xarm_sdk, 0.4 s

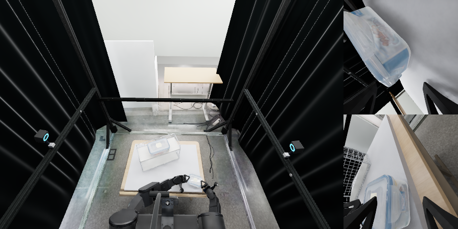R 394 -322 44, 84 28 -46, -23 -59 -78, 64. L 446 -168 39, 39 -79 -48, 19 58 -79, 66. Camera -80 -1 1412, 71 -1 -71, 0 -100 2
right.set_servo_cartesian([393.8, -321.5, 44.3, -120.5, -25.5, -57.2])
right.set_gripper_position(542)
left.set_servo_cartesian([446.3, -167.7, 39.4, -121.4, 22.1, -166.7])
left.set_gripper_position(558)

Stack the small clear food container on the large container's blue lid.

right.set_servo_cartesian([412.1, -275.6, 49.9, -119.2, -25.1, -56.9])
right.set_gripper_position(538)
left.set_servo_cartesian([440.6, -196.4, 45.0, -121.1, 22.4, -166.5])
left.set_gripper_position(557)
